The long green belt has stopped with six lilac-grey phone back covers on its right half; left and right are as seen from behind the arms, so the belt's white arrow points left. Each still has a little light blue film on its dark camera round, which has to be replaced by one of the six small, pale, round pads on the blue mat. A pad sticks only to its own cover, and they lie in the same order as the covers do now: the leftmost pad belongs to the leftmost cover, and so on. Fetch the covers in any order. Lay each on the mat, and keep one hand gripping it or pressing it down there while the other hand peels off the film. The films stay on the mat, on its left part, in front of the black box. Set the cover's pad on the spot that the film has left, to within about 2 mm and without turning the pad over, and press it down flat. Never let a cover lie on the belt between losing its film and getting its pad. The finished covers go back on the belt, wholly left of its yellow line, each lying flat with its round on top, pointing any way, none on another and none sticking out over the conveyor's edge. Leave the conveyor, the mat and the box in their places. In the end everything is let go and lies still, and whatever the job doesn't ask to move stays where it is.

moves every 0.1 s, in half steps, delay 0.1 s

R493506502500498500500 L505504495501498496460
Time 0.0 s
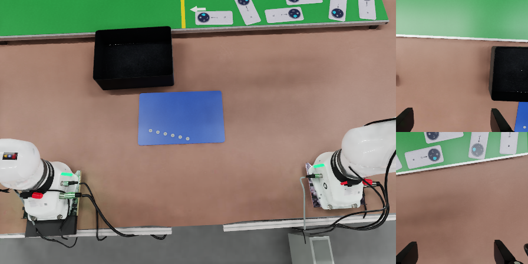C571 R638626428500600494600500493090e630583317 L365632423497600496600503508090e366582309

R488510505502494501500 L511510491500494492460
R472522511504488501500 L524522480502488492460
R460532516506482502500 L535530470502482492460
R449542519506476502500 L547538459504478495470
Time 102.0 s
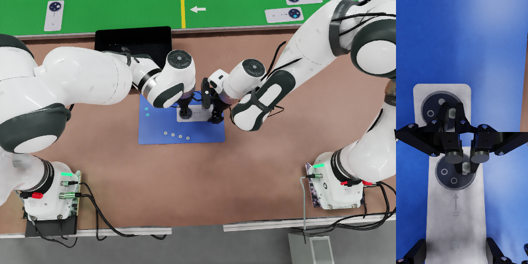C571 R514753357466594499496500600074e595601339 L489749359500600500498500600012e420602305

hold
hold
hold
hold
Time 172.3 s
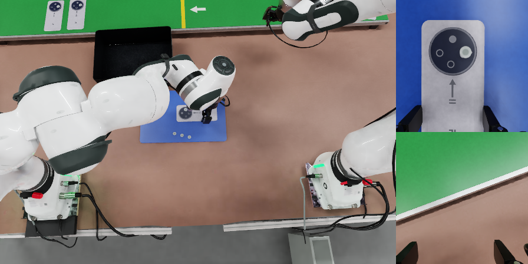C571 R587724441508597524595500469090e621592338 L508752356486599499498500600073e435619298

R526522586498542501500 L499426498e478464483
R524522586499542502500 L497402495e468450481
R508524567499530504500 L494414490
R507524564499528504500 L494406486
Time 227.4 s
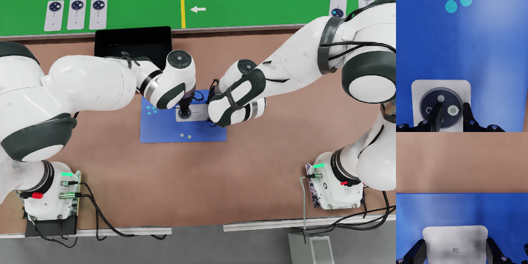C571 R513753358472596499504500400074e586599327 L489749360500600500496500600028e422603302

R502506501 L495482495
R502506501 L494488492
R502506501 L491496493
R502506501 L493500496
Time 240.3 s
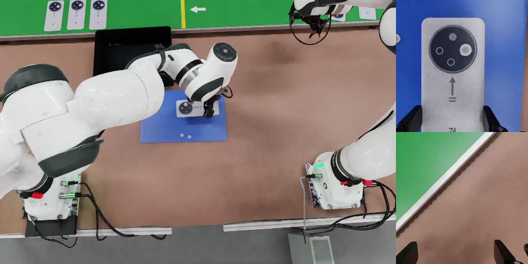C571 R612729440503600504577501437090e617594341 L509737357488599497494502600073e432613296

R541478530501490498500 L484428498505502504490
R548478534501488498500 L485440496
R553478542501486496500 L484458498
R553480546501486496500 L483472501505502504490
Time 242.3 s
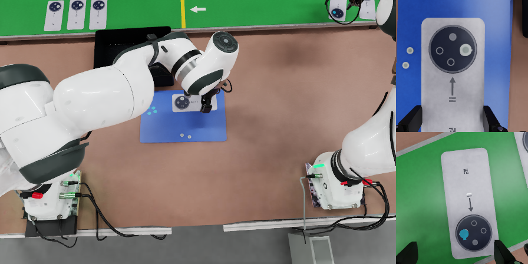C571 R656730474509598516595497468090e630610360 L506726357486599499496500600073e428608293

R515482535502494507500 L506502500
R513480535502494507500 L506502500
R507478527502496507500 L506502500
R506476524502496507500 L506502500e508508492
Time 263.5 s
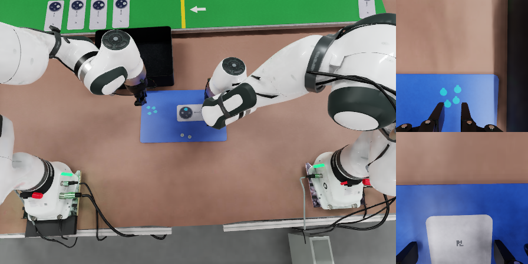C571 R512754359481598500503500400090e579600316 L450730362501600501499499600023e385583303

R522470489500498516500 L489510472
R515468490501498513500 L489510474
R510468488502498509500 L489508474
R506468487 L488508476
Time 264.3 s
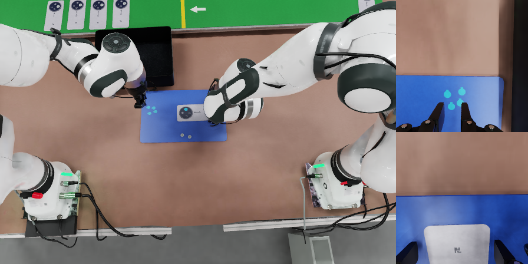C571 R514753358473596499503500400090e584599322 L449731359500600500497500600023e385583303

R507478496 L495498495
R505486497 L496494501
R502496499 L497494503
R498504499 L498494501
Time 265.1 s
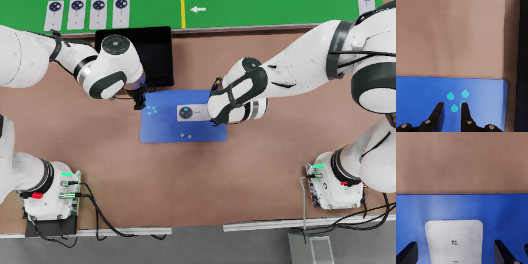C571 R516749357472596500504501400090e587596321 L449731359500600500496500600023e385583303

R496508501
R496508501
R496508501
R496508501
R493506502
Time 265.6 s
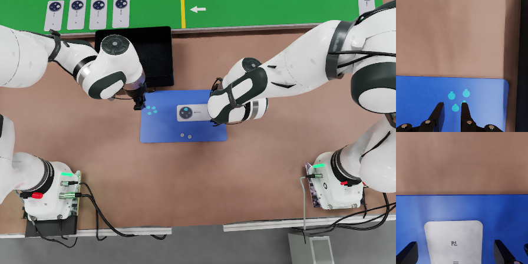C571 R516749357472596500504501400090e587596321 L449731358500600500497500600023e384583303

R493504502
R495502503
hold
hold
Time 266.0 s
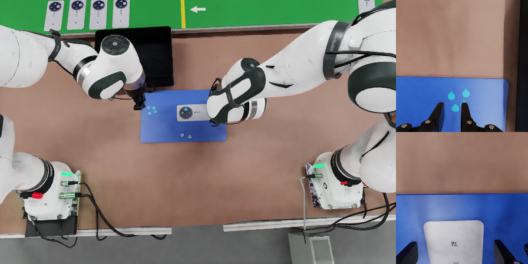C571 R515750357472596499504500400090e587597321 L449731358500600500497500600023e384583303

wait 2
R501502502 L506500502
R501506504 L512502501
R503512505 L529506502
R503518505 L547508503
R501518504 L567512504
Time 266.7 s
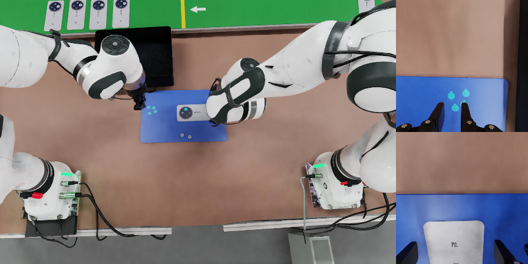C571 R515751357472596499504500400090e586597322 L450731358500600500498500600023e385583303

R499516504 L580520504
R499510504 L586528505
R498506506 L588536506
R498502506 L589540509
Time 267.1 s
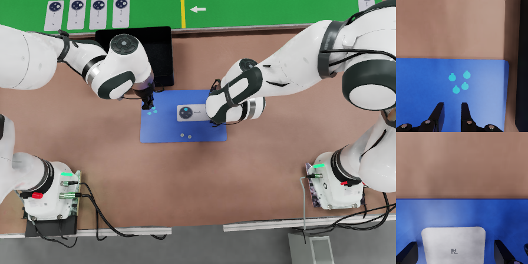C571 R515753357473596498505499400090e585598323 L458730358502600500497500600023e389584302

R499500504 L589540509
R499498504502502501493 L590540507
R499498504502502501493 L590538507
R499498504502502501491 L588538504
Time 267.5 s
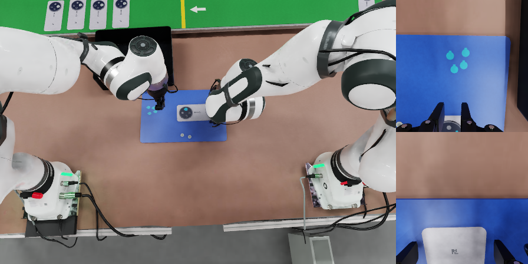C571 R515753357473596498505500400086e585599323 L469732359501600501497499600023e399588302

L589540502
R500500500500502500494 L589542502
L585544501
L568542501
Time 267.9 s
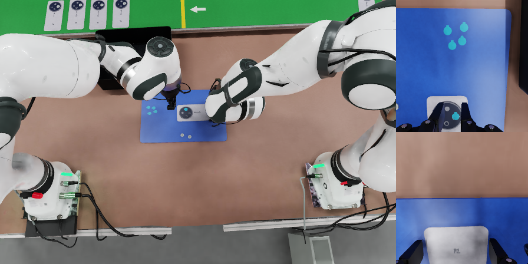C571 R515753358472596499504500400079e585599323 L479733360501600502498498600023e407592301

L556548499
L547550497496494501500
L541552495496494501500
L535548495496494501500
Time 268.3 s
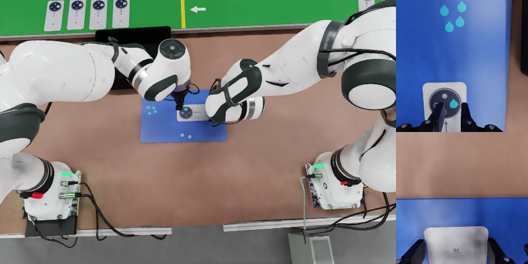C571 R515753358472596499504500400077e585599323 L486736360500600502499498600023e412595301

R501500498500500500483 L530548496496494501500
R501500498500500500483 L526548495496494499500
R499500498500500500485 L523548494494494498500e533530516
R501500498500500500487 L522548496494494498500e531530517
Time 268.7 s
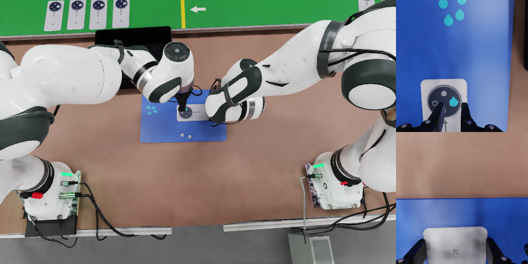C571 R515753358472596499504500400074e585599323 L487739360499600502499498600023e415597301

R501500498500500500487 L521546498494494498500
R501502498500500500487 L521546500497494497500
L519542497
L520538495
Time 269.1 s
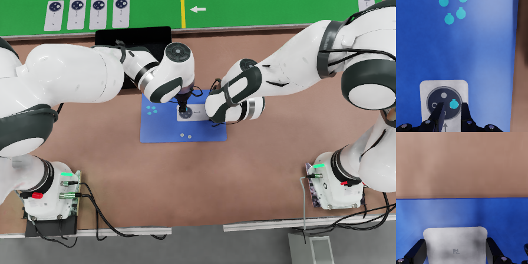C571 R515753358472596499503500400074e585599323 L487741360499600501499499600023e416598303

L520536495
L520532495497496497500
L520532495497496497500
L519532497497494497500
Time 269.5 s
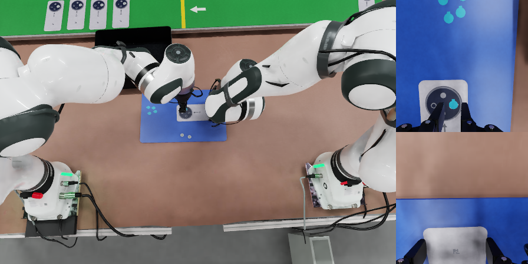C571 R515753358472596499503500400074e585599323 L488741360499600501499499600023e417599303

L515530498
L510524501
L508514502
L504502501
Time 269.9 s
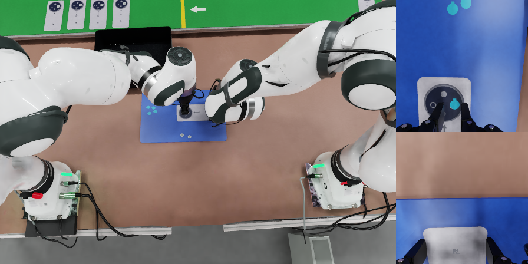C571 R515753358472596499503500400074e585599323 L490746360500600500495500600023e419601304

L502494501
L499490498
L497490497
L495492496
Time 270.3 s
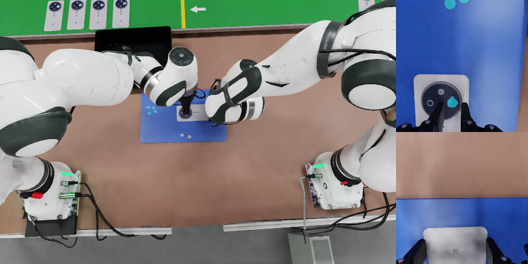C571 R515753358472596499503500400074e585599323 L491746360500600501496499600023e420602304

L495492496
L495492495
L495492495
L493494494
L493494496
L491498495
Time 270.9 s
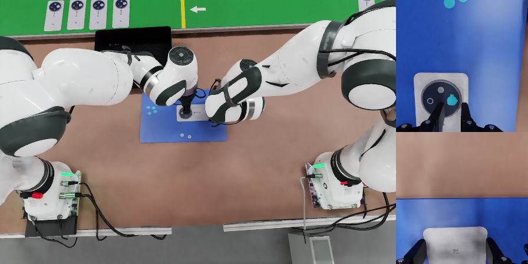C571 R515753358472596499504500400074e585599323 L491745360501600501496499600023e420602304

L491500495
L493500496
L495500496
hold
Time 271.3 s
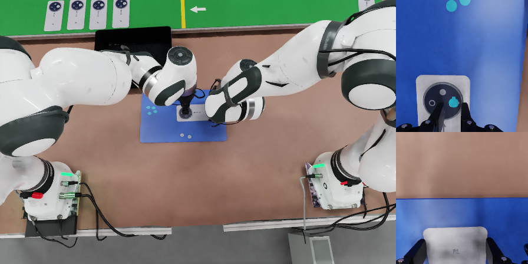C571 R515753358472596499504500400074e585599324 L490745360500600500496500600023e419601304

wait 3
L499506502
L498512501
L498512501
L499514502
L503516503
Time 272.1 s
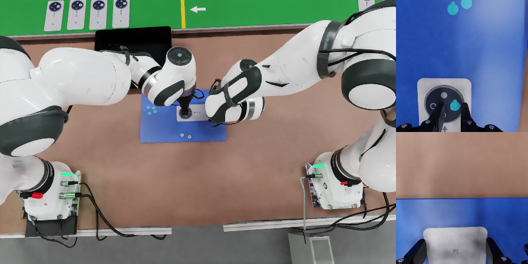C571 R515753358472596499504500400074e585599324 L489746359500600500496500600023e419601304

L505518505
L505522505
L507522506
L507524506
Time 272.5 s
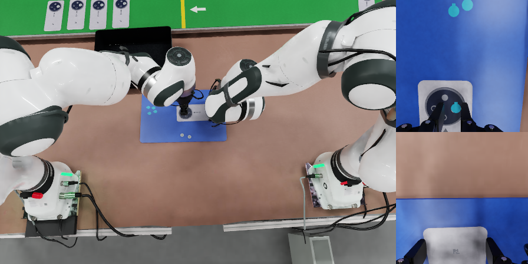C571 R515753358472596499504500400074e585599324 L488746359500600499496501600023e419601304

L509524507
L510524507
L510526509
L510526509
L510526509
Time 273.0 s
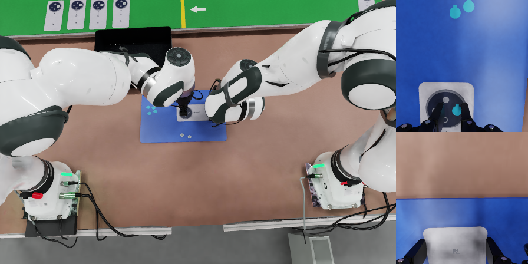C571 R515753358472596499504500400074e585599324 L488747359499600499496501600023e419601304

L512524510
L512524510
L512522510
L512520510
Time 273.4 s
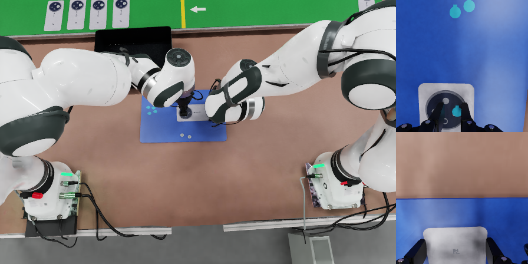C571 R515753358472596499504500400074e585599324 L488747359500600499496501600023e420602304

L510516509
L509508507
L509502507
L509502505
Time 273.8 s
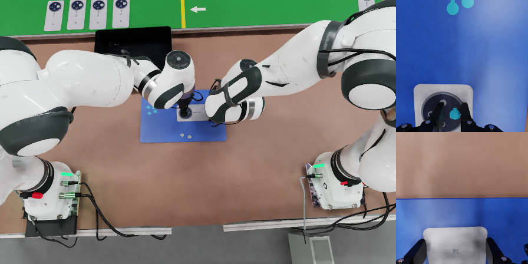C571 R515753358472596499504500400074e585599324 L488749359500600500496500600023e421603304

L505502504
hold
hold
hold
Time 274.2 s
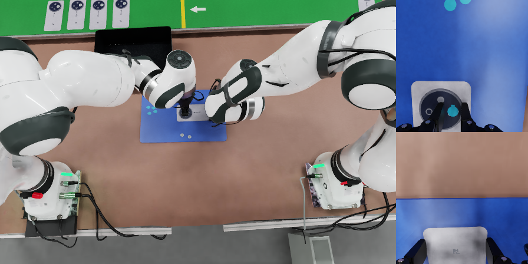C571 R515753358472596499504500400074e585599324 L489749360500600500496500600023e421603304

hold
L500502500499502502481
L500502500499502502481
L500498500499502502482
L498494499499500502494
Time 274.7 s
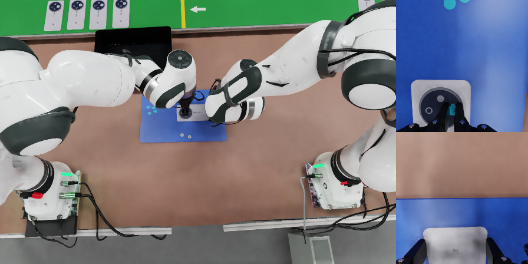C571 R515753358472596499503500400074e585599324 L490749360500600500497500600011e421603304

L498488499499500502494
L498480499499500502494
L498474499
L498468499
L498464499
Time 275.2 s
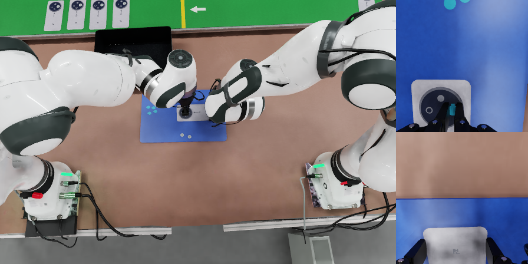C571 R515753358472596499503500400074e585599324 L490749360500600500497500600011e421603305

L496460499
L496460499
L492464498
L487468494
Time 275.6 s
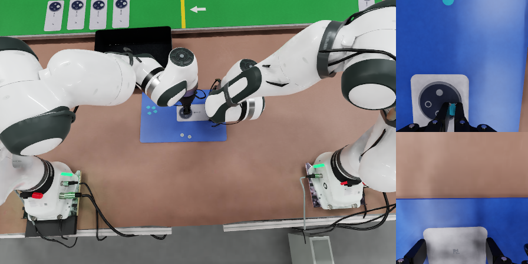C571 R515753358472596499503500400074e585599324 L491748361501600500497500600011e421603305

L481470493
L482472491
L482472491
L482472491
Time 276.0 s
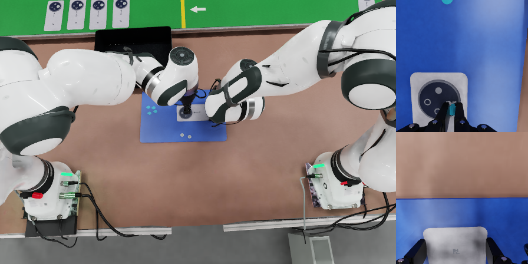C571 R515753358472596499503500400074e585599324 L492747361501600500497500600011e421603304

L484478491
L486486492
L487496494
L493502496
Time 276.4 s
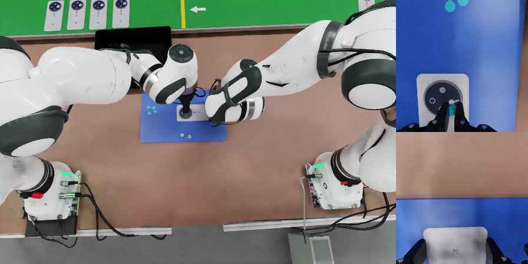C571 R515753358472596499503500400074e585599324 L490744360500600499497501600011e419601304

L498504501
L501504502
L505504504
L505504504
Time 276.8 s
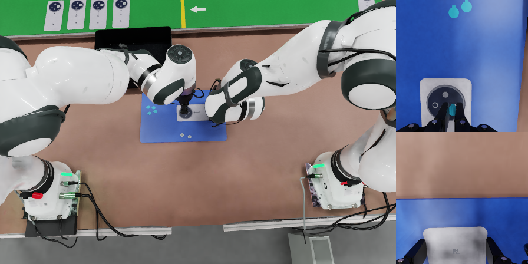C571 R515753358472596499503500400074e585599324 L489744359499600499497501600011e418600303

L505504504
L505502505
L505504505
L505504504
L505504504
L503504503
L503504503
L501504502
L496504501
L487504501
L469504498
L452502495
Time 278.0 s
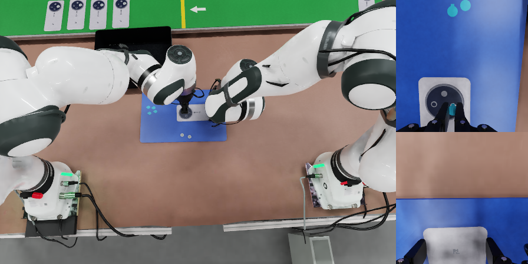C571 R515753358472596499503500400074e585599324 L489744360500600500496500600011e418600303

L431498493
L420490488
L413482484
L412476479
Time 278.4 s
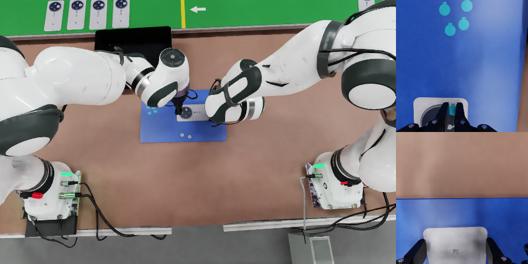C571 R515753358472596499503500400074e585599324 L481747360498600501495499600011e417599303

L413474477497504497490
L413476477497506497490
L423488478497506497490
L435498480497506495490
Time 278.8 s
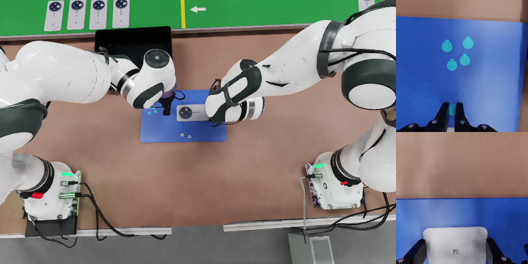C571 R515753358472596499503500400074e585599324 L470746359498600501494499600011e412595303

L455508481497506495490
L473516486497504497490
L484512489497504497490
L494510492495502495490
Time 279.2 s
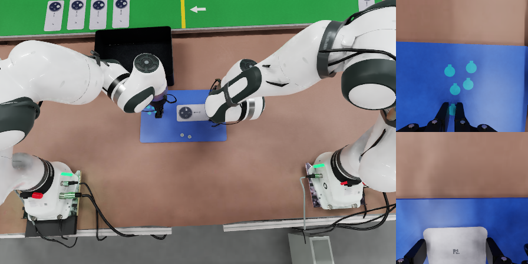C571 R515753358472596499503500400074e585599324 L464749357498600502496498600011e410594303

L497508495495502495490
L497506495495500495490
L499504498
L499504496
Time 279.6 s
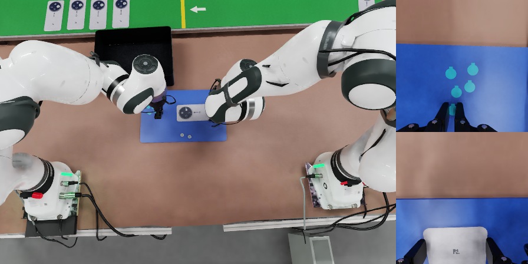C571 R515753358472596499503500400074e585599324 L464749357498600502496498600011e409594304

L499504496497502497514
L499504496497502497512
L499504498497500497512
L499502498
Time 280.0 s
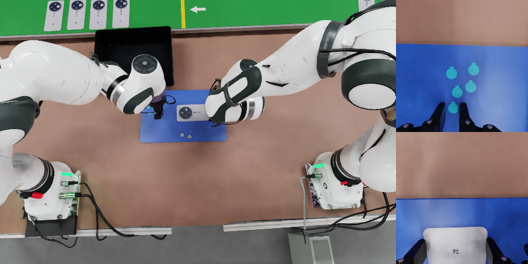C571 R515753358472596499503500400074e585599324 L464749357499600501496499600024e409594304

hold
L500498500
L502484499
L503472497
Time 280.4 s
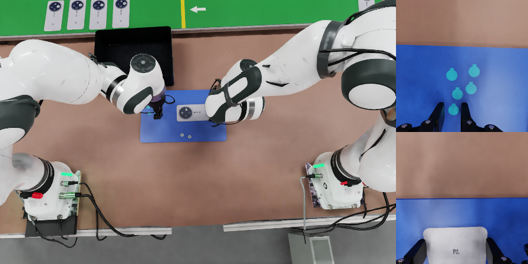C571 R515753358472596499503500400074e585599324 L463750357500600500496500600023e409594304

L515466483
L530458469
L540460453
L547464443
L548468439
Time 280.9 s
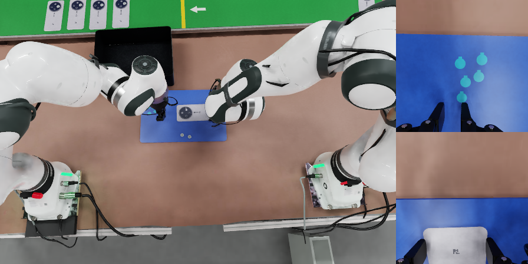C571 R515753358472596499503500400074e585599324 L468747353502600500497500600023e409593302

L546472440
L545474444
L544474446
L546476447500500506500
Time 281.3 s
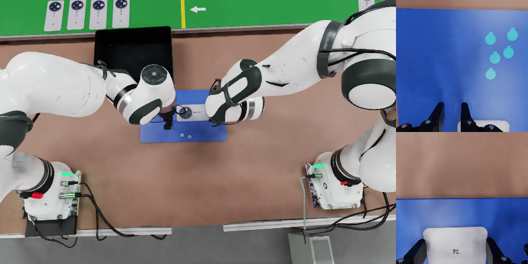C571 R515753358472596499503500400074e585599324 L475745344502600500497500600023e409593299

L543478450500500506500
L533482464502500507500
L527488470502498507500
L523494477502498507500
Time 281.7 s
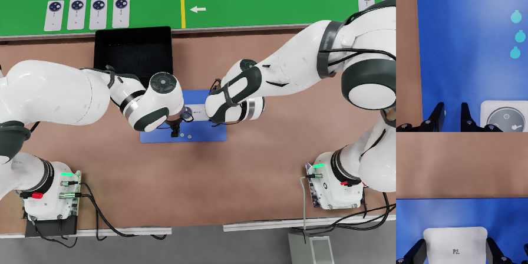C571 R515753358472596499503500400074e585599324 L482744337503600499498501600023e410593296

L521498479502498507500
L517500484502498507500e517510476
L513506489504498507500e522512475
L510512494504496507500
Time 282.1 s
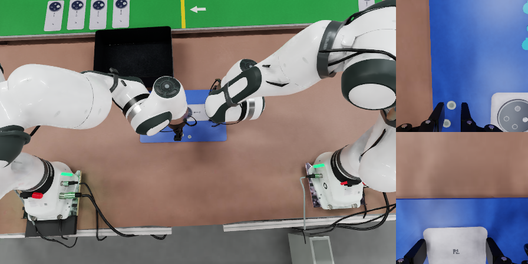C571 R515753358472596499503500400074e585599324 L484743333503600499498501600023e411593295

L512516495502496507500
L511516499501494504500
L510514501501494504500
L510512501
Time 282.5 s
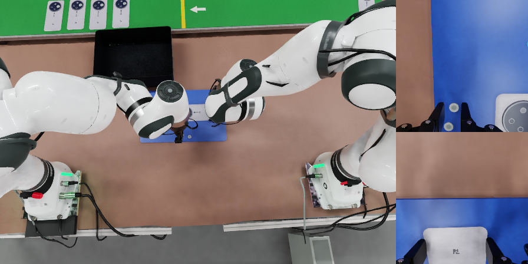C571 R515753358472596499503500400074e585599324 L484746332501600500498500600023e413594293

L510508501
L513504499e515510483
L513502499e513508483
L511500499
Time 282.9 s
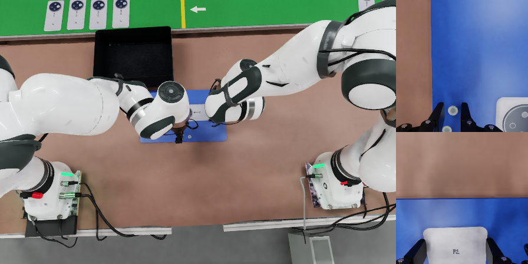C571 R515753358472596499503500400074e585599324 L484747332501600499497501600023e414595293

L510498501
L510496503
L507496504
hold
